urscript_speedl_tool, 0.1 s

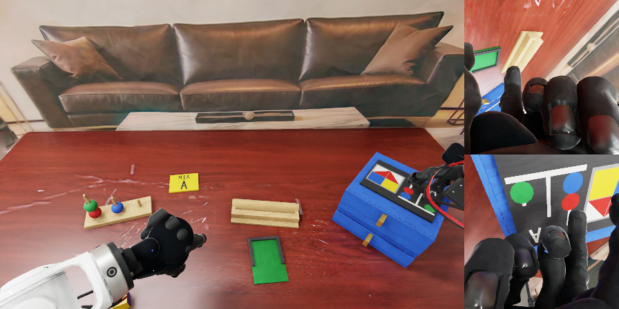R 410 441 382, -69 65 33, -73 -63 -27, 24, tips -52 -139 167, -25 -167 160, -30 -151 102, -14 -149 95, -3 -130 70. L -92 489 244, 25 94 22, 55 -33 76, 40, tips -33 131 203, -15 171 193, -1 133 118, 2 131 100, 14 126 83. Camera 616, 0 68 73, 100 0 0

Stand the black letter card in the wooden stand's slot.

speedl(in_tool([0.013, -0.014, 0.008, 0.00, 0.00, 0.00]), a=5) # right
rq_move(182) # right
set_thumb([0.000, 0.000, 0.000]) # right
set_index([0.000, 0.000, 0.000]) # right
set_middle([0.000, 0.000, 0.000]) # right
set_ring([0.000, 0.000, 0.000]) # right
set_little([0.000, 0.000, 0.000]) # right
speedl(in_tool([0.000, 0.000, 0.000, 0.00, 0.00, 0.00]), a=5) # left
rq_move(146) # left
set_thumb([0.000, 0.000, 0.000]) # left
set_index([0.000, 0.000, 0.000]) # left
set_middle([0.000, 0.000, 0.000]) # left
set_ring([0.000, 0.000, 0.000]) # left
set_little([0.000, 0.000, 0.000]) # left
